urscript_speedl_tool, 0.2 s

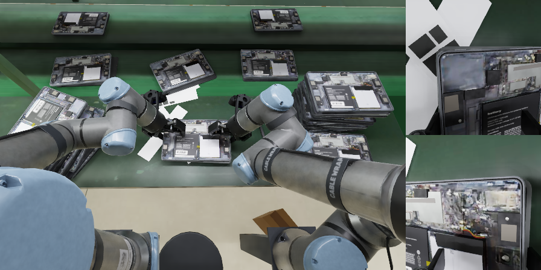R 78 722 312, -41 91 1, 91 41 -3, 88. L -96 719 320, 41 91 -1, 91 -41 -3, 88. Camera 767, 2 91 41, 100 -2 0

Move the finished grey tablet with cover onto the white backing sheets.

speedl(in_tool([-0.037, -0.046, 0.022, 0.00, 0.03, 0.12]), a=5) # right
rq_move(0) # right
speedl(in_tool([-0.018, -0.045, -0.018, 0.00, -0.04, 0.10]), a=5) # left
rq_move(0) # left
